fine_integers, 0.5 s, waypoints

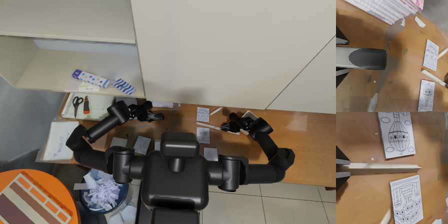R 414 -353 26, 13 63 -76, 98 -20 0, 12. L 417 165 109, 22 -62 -76, -96 -26 -6, 35. Camera -176 37 1209, 51 2 -86, 7 -100 2
41382,-35267,2558,-20187,-16457,-7419,1172,41675,16491,10888,20757,-16286,8262,3540

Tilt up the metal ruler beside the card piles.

41776,-32436,2406,-20162,-16416,-7352,24,42813,23397,10867,23193,-13732,8996,0
